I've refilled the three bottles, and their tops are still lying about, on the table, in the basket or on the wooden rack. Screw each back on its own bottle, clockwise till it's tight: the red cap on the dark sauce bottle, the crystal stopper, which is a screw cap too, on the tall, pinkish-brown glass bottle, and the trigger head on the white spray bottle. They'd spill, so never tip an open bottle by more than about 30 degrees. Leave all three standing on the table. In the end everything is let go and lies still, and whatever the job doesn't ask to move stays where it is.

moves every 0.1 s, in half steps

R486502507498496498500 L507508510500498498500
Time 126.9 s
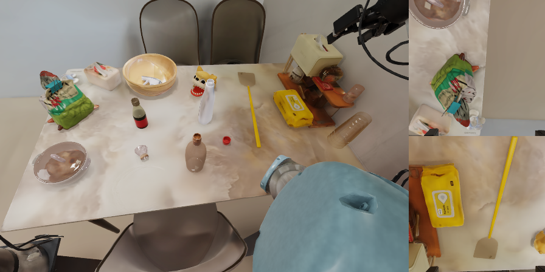C554 R595560373492587549401499486087 L356560337490588547402499482087

R473502515494492496500 L513514521498494496500
R438506535485478491500 L533536550496486492500
R407508555477468487500 L550556575491480488500
R368512575469454482500 L570576604489472485500
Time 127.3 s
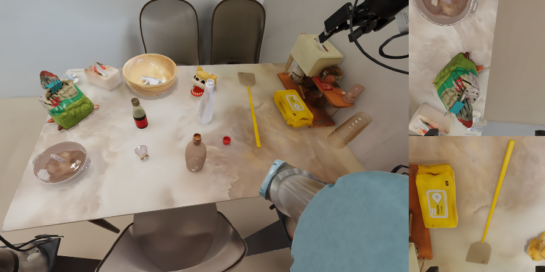C554 R589561377491590544402500479087 L359563342491589545403502477087

R341516591463444480500 L585592626487466481500
R321518602459436480468 L596602639487460479500
R307520607457430480468 L602608647485458479500
R302522609457428484468 L604610651485456479500
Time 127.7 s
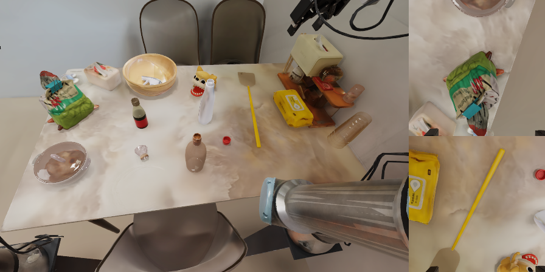C554 R569562388489596525411502455080 L370575358492592539408508462087

R300522609455426486490 L606612652485456479500
R298522609456426492482 L607612654485456479460
R298522609456426494500 L607612654485454481460
R298524609456426500500 L607612654485454481460
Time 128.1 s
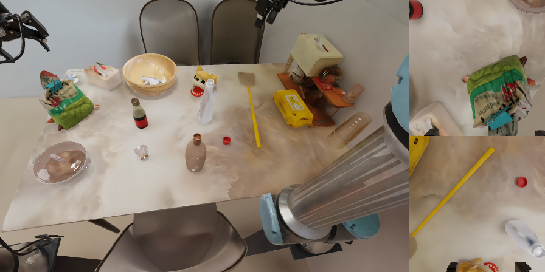C554 R545564402489599504429495430055 L383588377494595531418513445080

R297524607456424502500 L607614654483454483490
R311524600458430506500 L609614656483454483466
R325522592460434508500 L609614656483454485481
R362518572468450508500 L609614656483454485491
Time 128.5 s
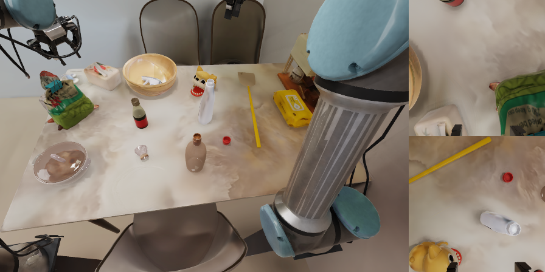C554 R522567415489598483453480414055 L395602395495597523431514429043

R395516554476462507500 L607614654483452487491
R432512532484476505500 L607614654483452487500
R459508518492486502500 L607616654481452489500
R478506509496492502500 L607616654481452489500
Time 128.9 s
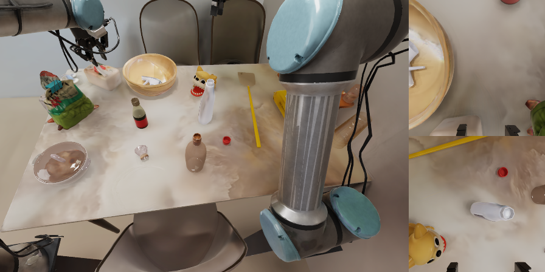C554 R513568420489596474464472411055 L408615414497599516447511416038

R488504505 L607616654481452489500
R494502502 L606616652481452491500
R496502500 L606616652481452491500
L598620643482456493500
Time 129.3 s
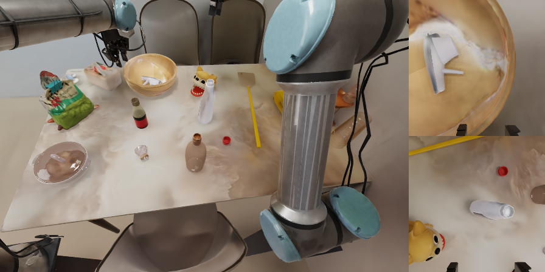C554 R512568420489596473465471411055 L421628433498600507465506406038

L591624631484460495500
L572624604486468497500
L556622577490476497500
L537602548494484498500
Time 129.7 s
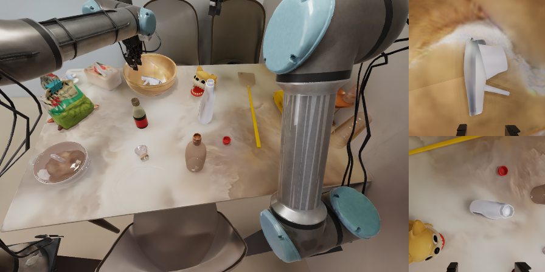C554 R511568420489596473465471411055 L430643447500600501479501402038

L522582529496490498500
L511556515
L506534508
L502520504
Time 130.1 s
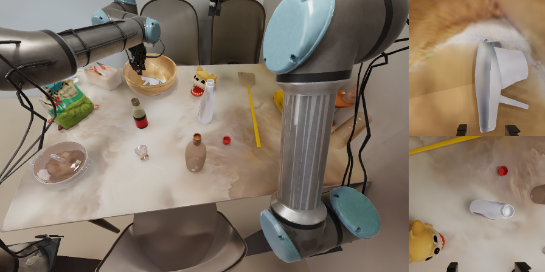C554 R511569420489596473465471411055 L432650449500600500482500402038

L502510502
L500506502
L500504500
hold
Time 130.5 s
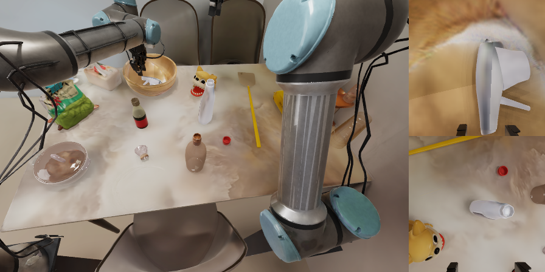C554 R511568420489596473465471411055 L432651449500600500483500402038

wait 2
L500502498
L502502496
L502510494500498502500
L504516494
L506526494
L506532494500496500500
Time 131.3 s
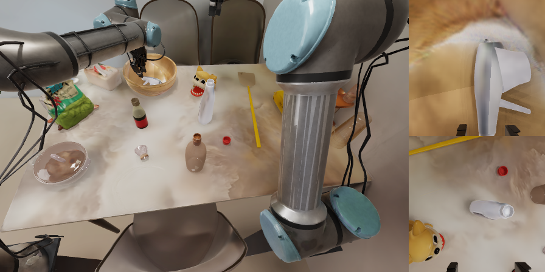C554 R511568420489596473465471411055 L433653449500600500483500401038

L504540496
L502544496
L502538498
L502530498
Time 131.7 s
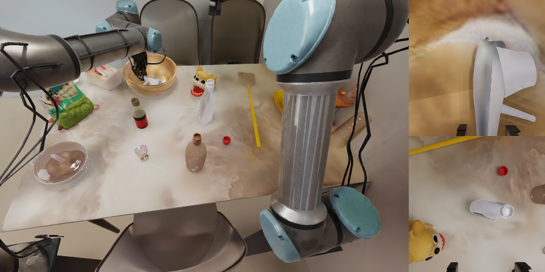C554 R511568420489596473465471411055 L433658448500600500485500401038

L502518498500500500461
L502510500500500500461
L502506500500500500461
L502502500
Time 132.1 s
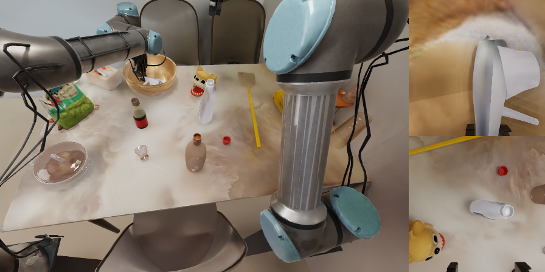C554 R511568420489596473465471411055 L433660448500600500485500401022

L502502500500500500476
L500500500500502500480
L500500498500502500480
L500490498500502500480
L500480498
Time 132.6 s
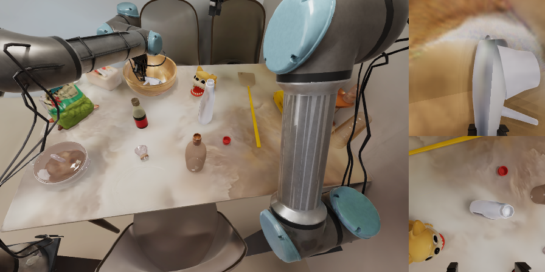C554 R511568420489596473465471411055 L433660448500600500484500401020

L506448498502500500490
L510416495506502500490
L530382490516504495490
L549360485526508493490
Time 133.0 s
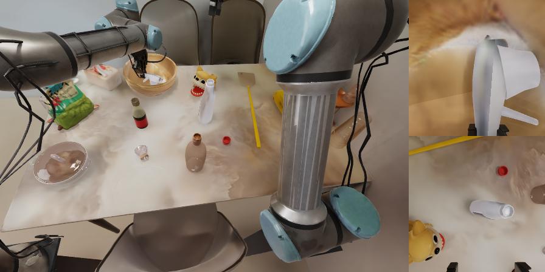C554 R511568420489596473465471411055 L435652447501600502483502401020

L575352474539514488490
L598350465551518483490
L616348458559522481490
L626348451565522480490
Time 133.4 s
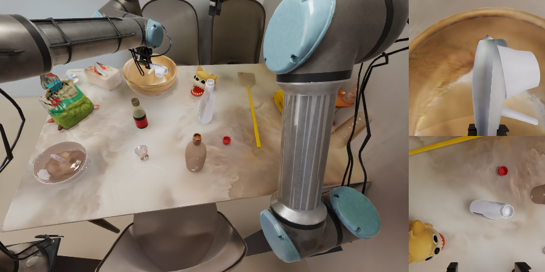C554 R511568420489596473465471411055 L446636444507598520477521405020

L635344447571524482490
L641342444575524482490
L641342442577524484490
L641342442577522484490
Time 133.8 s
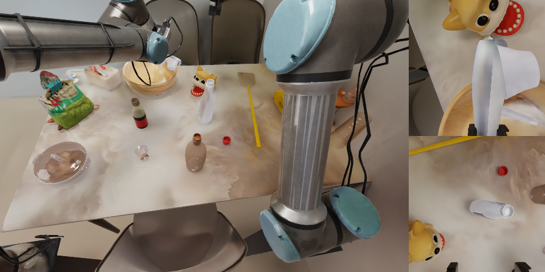C554 R511568420489596473465471411055 L463618438518586547471550419020

L639344442577520486490
L637344443575520488490
L635346443576518490490
L633346443576516492490
